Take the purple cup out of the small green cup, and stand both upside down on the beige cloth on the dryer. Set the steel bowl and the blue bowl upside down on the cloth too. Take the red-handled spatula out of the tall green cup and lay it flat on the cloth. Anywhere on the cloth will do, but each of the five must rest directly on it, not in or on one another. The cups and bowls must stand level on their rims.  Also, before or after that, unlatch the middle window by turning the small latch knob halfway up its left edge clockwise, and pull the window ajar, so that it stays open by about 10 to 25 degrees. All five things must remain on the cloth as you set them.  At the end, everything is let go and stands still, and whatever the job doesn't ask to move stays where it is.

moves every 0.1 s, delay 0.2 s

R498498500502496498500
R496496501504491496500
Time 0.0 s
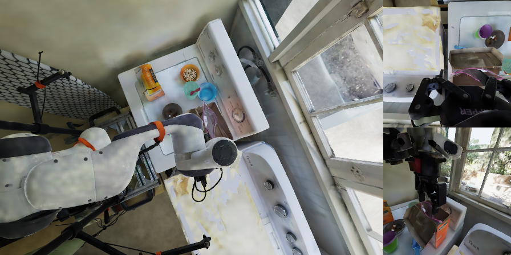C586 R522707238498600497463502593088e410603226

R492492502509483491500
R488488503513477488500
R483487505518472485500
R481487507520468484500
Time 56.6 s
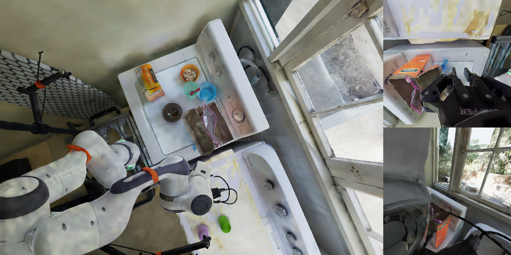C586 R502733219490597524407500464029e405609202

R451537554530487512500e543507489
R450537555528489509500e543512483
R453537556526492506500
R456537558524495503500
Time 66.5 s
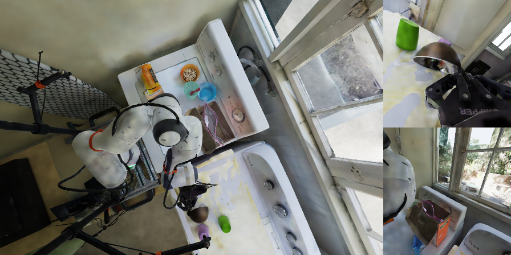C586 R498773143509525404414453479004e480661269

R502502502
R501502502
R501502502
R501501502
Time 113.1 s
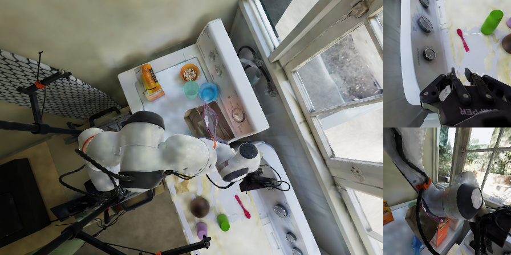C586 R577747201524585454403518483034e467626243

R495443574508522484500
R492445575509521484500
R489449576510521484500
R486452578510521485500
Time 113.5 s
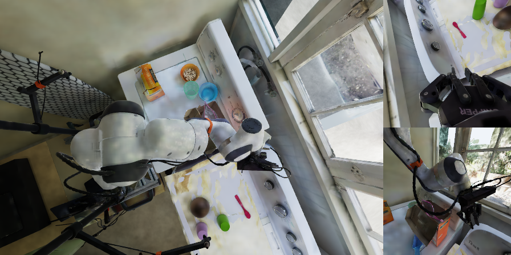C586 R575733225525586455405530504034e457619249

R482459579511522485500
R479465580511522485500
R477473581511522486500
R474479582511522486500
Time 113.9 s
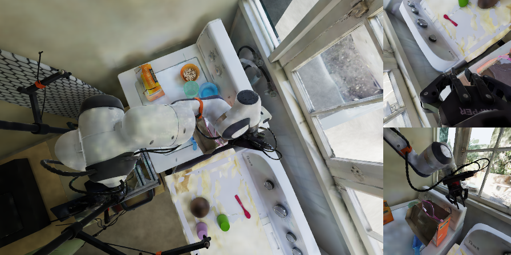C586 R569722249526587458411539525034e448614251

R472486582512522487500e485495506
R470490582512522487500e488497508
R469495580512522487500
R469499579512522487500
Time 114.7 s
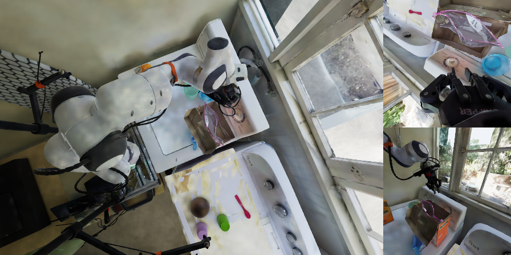C586 R544721302528590467438543565034e439613259

R470537569511525488500
R472543569512525488500
R476549567512525487500
R479554566513525487500
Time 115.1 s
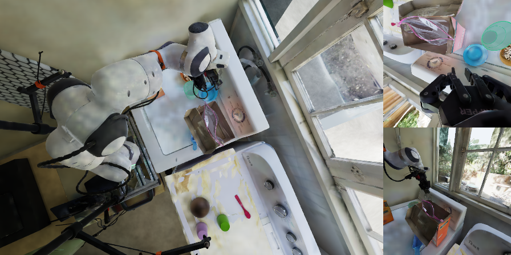C586 R528732321527591469457540581034e437616267

R485555559513524487500
R490556554512523488500
R503551538510518489500
R514546527508513491500
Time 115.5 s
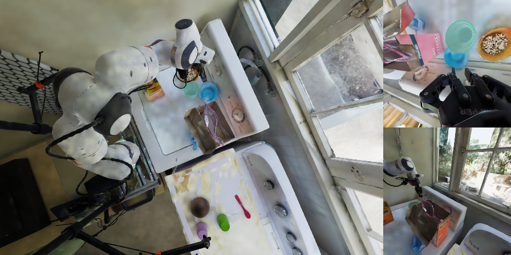C586 R518748334528592471476535591034e437621276

R522535517506508493500
R526525512505505494500
R526512512504504494500
R523502513504503494500
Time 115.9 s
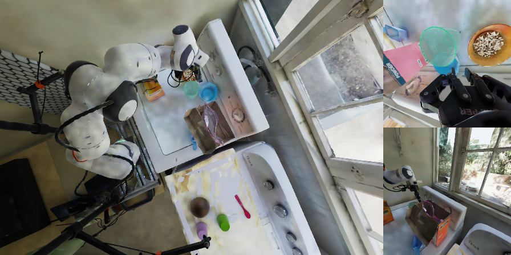C586 R515763338528592472487532594034e438628284

R520497515504503494500
R517495516504503494500
R517495515504502494500
R516496514504502494500e503505503
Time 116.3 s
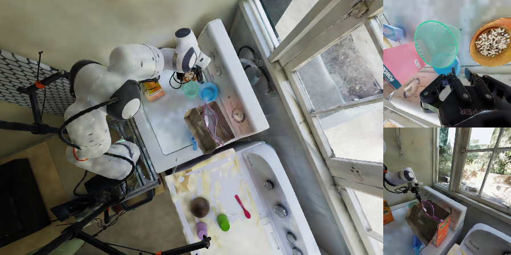C586 R517766337528592472489532594034e440631286

R514497512503502495500
R510499508501501496500
R507500504
R504500500
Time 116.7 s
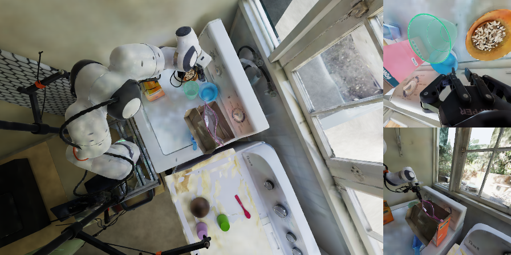C586 R520764340530592475492529595034e440631286

R502500499
R501499498
hold
hold
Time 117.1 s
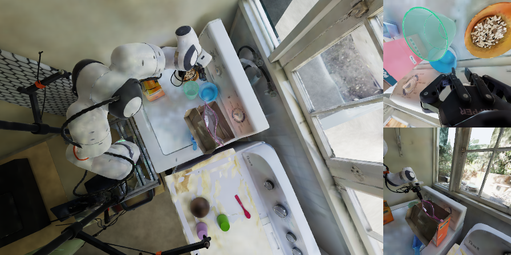C586 R522765341532591474493530595034e441632287

hold
R498499500
R498499500
R498499500
R498499500
R498499500
R498499500
R498499500
R498499500
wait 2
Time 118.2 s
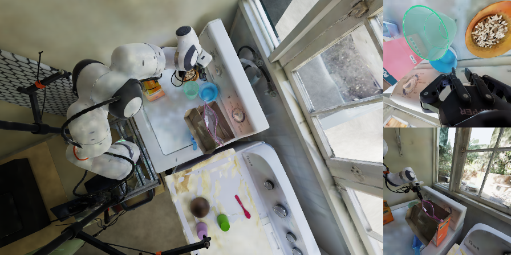C586 R522765341532591474492530595034e441632287

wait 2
R499500498
R499500498
R502510496
R505519494
R510532491
R514542491
R516545492
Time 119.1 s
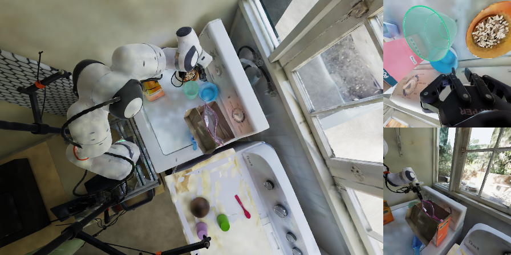C586 R522767339532591474493529595034e442633287

R515543494
R514534498
R513525502
R511516506
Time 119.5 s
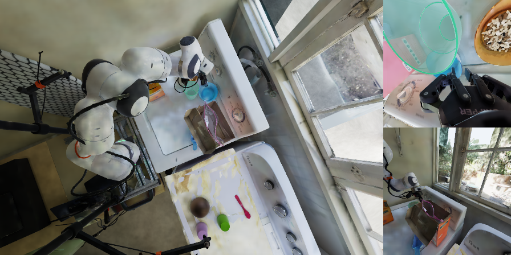C586 R525777335531592474493529595034e445638289

R510510507
R508507507
R508506507
R507506506
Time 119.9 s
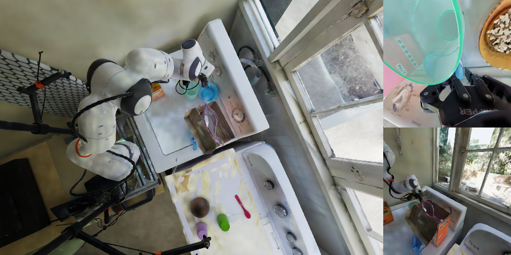C586 R526780335531592474493529595034e446640291

R507506505
R506506504500499499466
R505505503500499500466
R503503501500499500469
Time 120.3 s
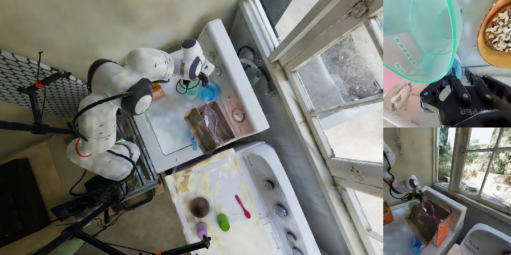C586 R527781336531591474492529595032e446641291

R502501501500500500478
R500499500500500500487
R499498500500500500495
R499498499
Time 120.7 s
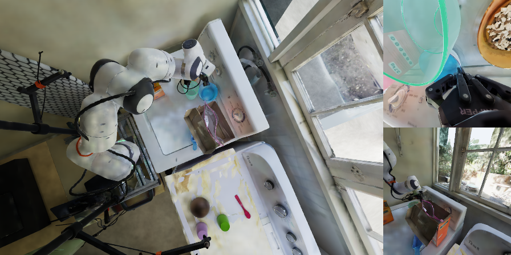C586 R528782336532591475492529595004e447643292

R499498499
R499498499
R499498499
R499498499
R499498499
R499498499
R499498499
R499498499
R499498499
R499498499
R499498499
R499499499
R499499499
R498500498
R498500498
R498500498
R498500498
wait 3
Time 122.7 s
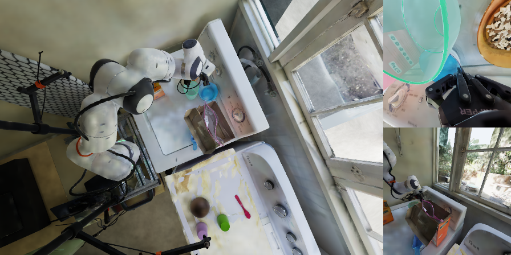C586 R528782336532591475492529595004e447643292

hold
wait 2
R501489501
R502477501
R504455502
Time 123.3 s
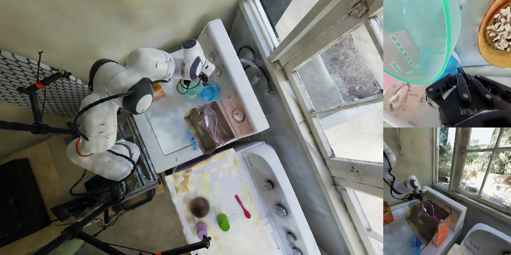C586 R528782336532591475492529595004e447642291

R505438502
R504421502
R502411502
R498407500
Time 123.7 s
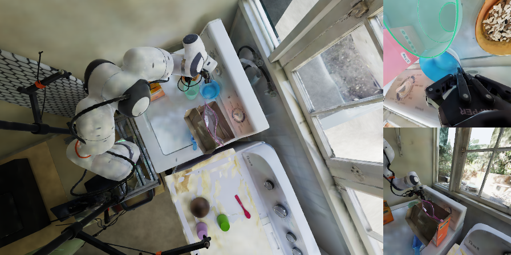C586 R530770338533591475492529595004e445636288

R495407498500499501496
R495410488500502502496
R496413478500504502496
R502425458500514503496
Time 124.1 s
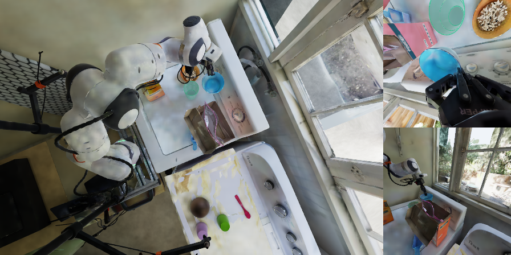C586 R531738338533591475493529595004e440623276

R506436441500522504496
R510452427501528505496
R513463420501533505496
R514475415501536504496
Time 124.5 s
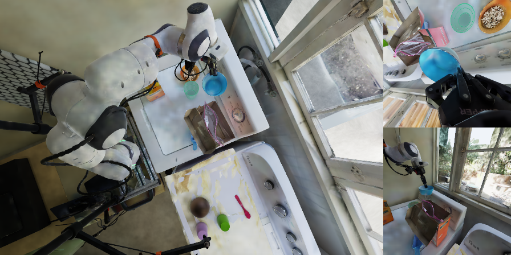C586 R532716323524592469507530595004e436614265

R514482414500538504496
R513489414500539503496
R513493415500539503496
R512497415499539503496
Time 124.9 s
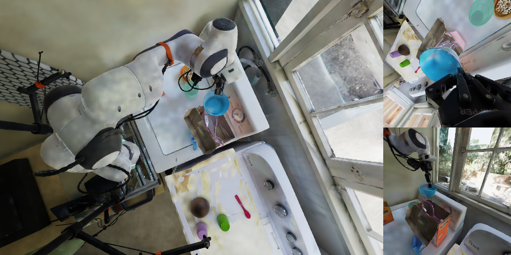C586 R536709299508593464534531589004e437611257

R511499415499539502496
R510502415498539502496
R510504416498539501496
R509508416497539501496
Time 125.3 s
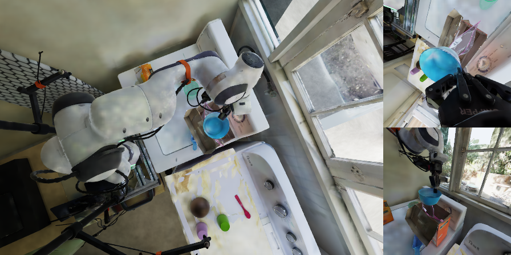C586 R538709271490593464562534570004e439610251

R510511416496540501496
R509516415495540500496
R509520415494541500496e531514495
R508524416493541500496
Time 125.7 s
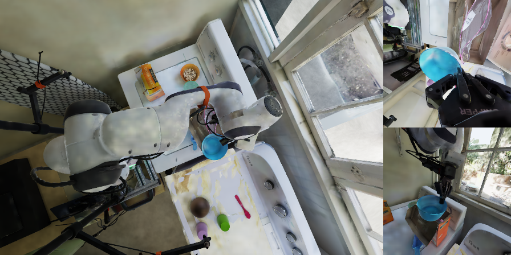C586 R539711241473592473585536539004e444611246

R507528417493542500496
R506535420492543499496
R507541422491543499496
R506551428490544499496
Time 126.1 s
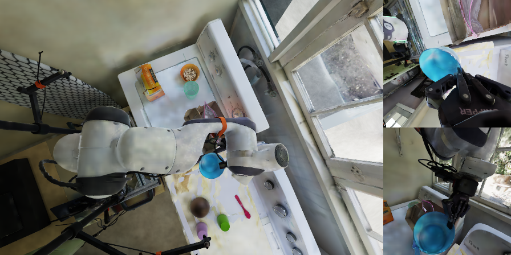C586 R537718218463591482592538506004e450614243

R505560432489544499496
R503567438489545500496
R501572443489545500496
R499577449489545500496
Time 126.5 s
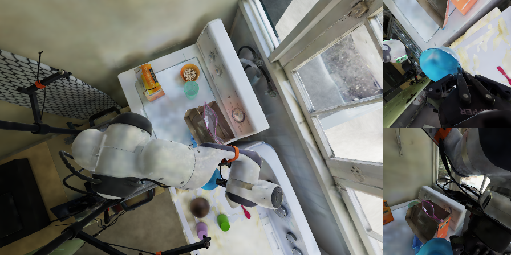C586 R532734195458591498583538460004e462621240

R498580452489545501496
R498572459490541501496
R498565466491537501496
R502557475492529501496
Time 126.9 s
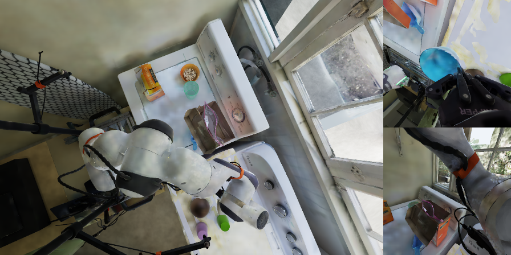C586 R528753184459591510561535429004e472630238

R506552483494522501496
R510546489495514501496
R512541492496508500496
R513535493496505500496
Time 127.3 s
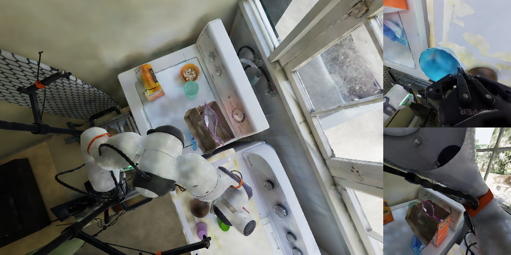C586 R525768178462591517539532414004e479639235

R513529493497503500496
R512521493497503500496
R512515493498503500496
R512511492498503500496
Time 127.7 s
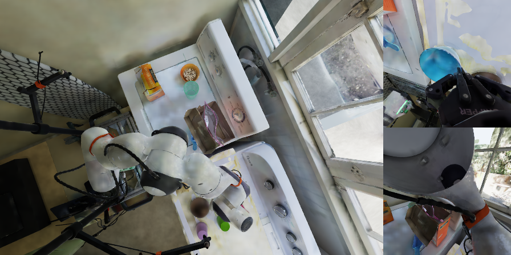C586 R525776178462591516536531412004e482643235

R511510493498503500496
R511510493498503500496
R510510494498503500496
R508509494498503500496
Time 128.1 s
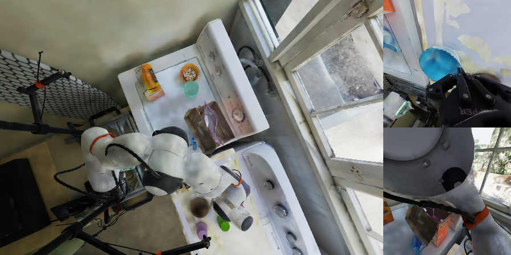C586 R526777177462591516536531412004e483645235

R505507495
R503504497
hold
hold
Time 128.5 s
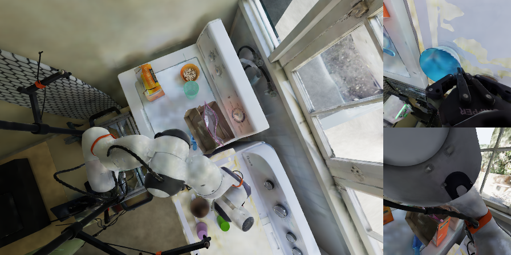C586 R528780176462591516533529410004e484647233

R499498501
R498498501
R498498500
R498498500
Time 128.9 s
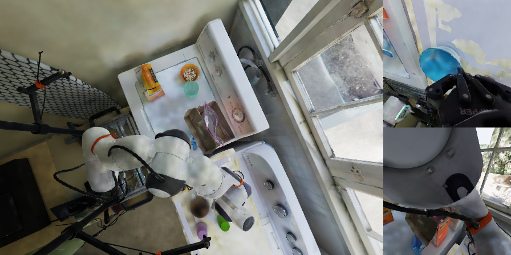C586 R528780176462591516533529410004e484647233

R498498501
R498498501
R498498501
R498498501
R498498501
R498498500
R498498501
R498498501
R498498500
R498498500
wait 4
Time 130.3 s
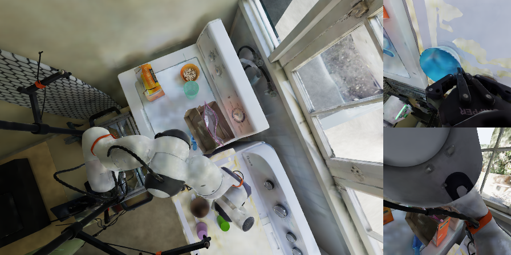C586 R528779176462591516533529410004e484647233

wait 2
R500504499
R500507500
R500509500
R501510500
R501511500
R502511500
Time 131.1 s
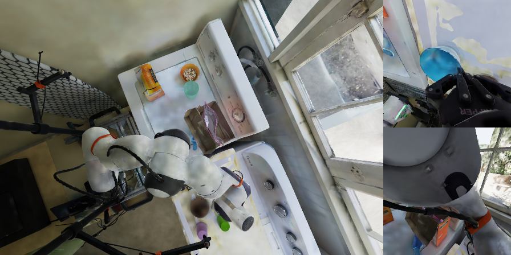C586 R527780176462591515533529410004e484647233

R502511500501499500522
R503510501501499500522
R503509501501499500520
R503509501501499500512
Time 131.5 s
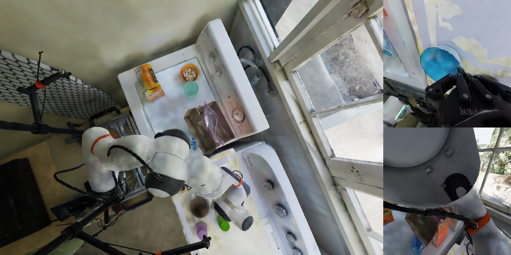C586 R527780176462591515533529410014e484647233

R503509500
R504508500
R504507499
R505504498
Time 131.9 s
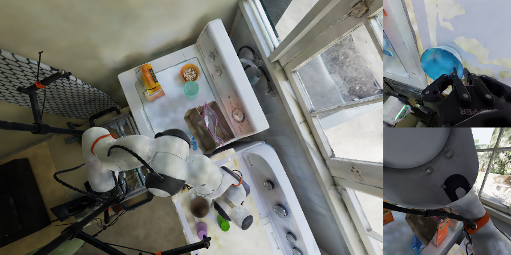C586 R527781176461591515534529410026e484648233

R505502498
R504500499
R502499500
hold
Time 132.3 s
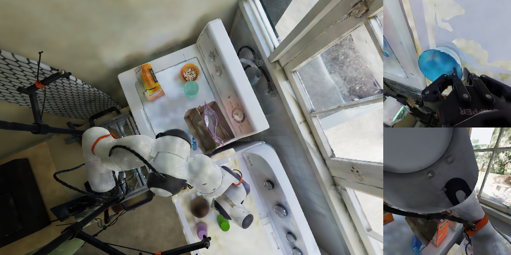C586 R527783176461591514534529411026e485649233

R499498502499500504500
R499496502498498508500
R498494501495496515500
R497492499491494521500
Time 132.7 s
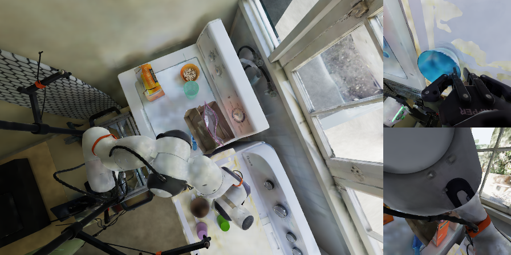C586 R528783176461591516535530411026e486650232

R497492496487493526500
R497492494485492529500
R498494493484491529500
R499495491483491528500
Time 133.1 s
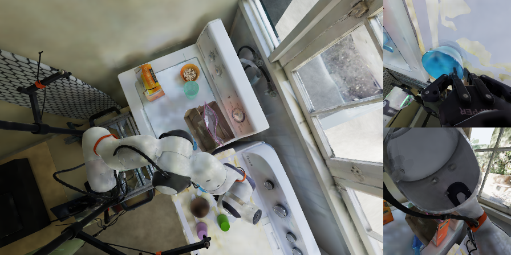C586 R528781177446584510535533412026e488656233

R501496490484492524500
R502496490485493521500
R502494489488495516500
R503493488489496512500
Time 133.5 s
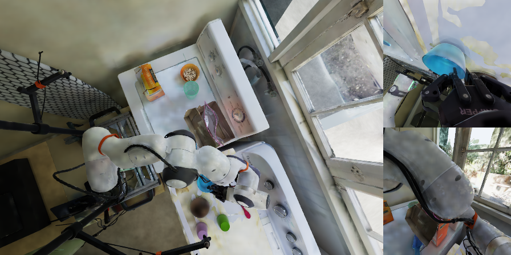C586 R526780178427568498534534413026e491669234

R503492488491498508500
R503490489492499505500
R503489491493500503500
R502489493493500503500
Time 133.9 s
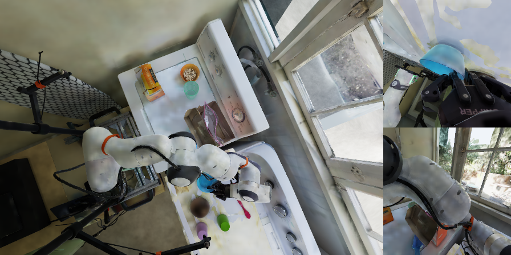C586 R526781177420560492535534413026e493678233

R501489494493500503474
R501492496494500502474
R501496497496500501477
R500498499498499501486
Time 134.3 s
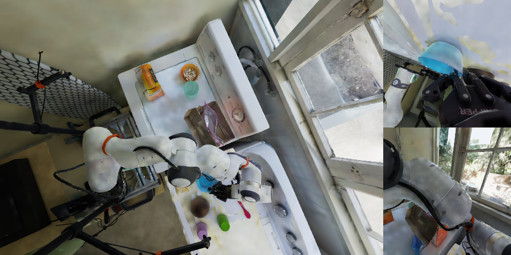C586 R527779175419558489534531411014e493679232

R499500500499499501495
R499500501500499500495
R499500501500500500495
hold
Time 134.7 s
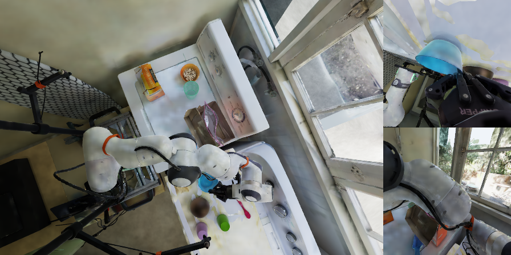C586 R527779175419557488534529411005e493680232

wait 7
R499489501
R499478501
R499459503503497500495
R499443506507494500495
R498435512516485500495
